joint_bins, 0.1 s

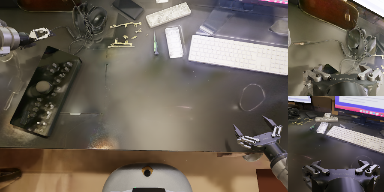R joints -121 72 71 136 19 -32 -37, 305 -342 160, 79 20 -58, 28 -96 4, 102. L joints 135 35 -57 -71 -146 28 2, 637 412 133, 49 -24 -84, 20 -91 37, 102. Camera 144 4 962, 29 1 -96, 1 -100 -1

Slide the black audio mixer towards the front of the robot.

128 128 128 128 128 128 128 255 128 131 130 130 125 128 128 255
